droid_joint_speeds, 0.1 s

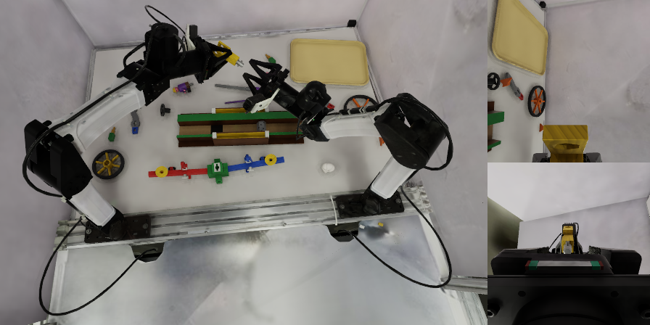R joints 43 100 46 69 -8 -76, 344 -51 291, 61 75 25, -1 33 -94, 51. L joints -38 102 87 -4 26 -75, 383 9 313, 41 -86 -30, 1 -32 95, 18. Camera -145 5 885, 36 -2 -93, -9 -100 -2

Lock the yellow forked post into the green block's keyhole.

[-0.16, 0.12, 0.18, -0.05, -0.36, 0.10, 0.45, 0.00, 0.00, -0.01, 0.01, 0.00, 0.00, 1.00]
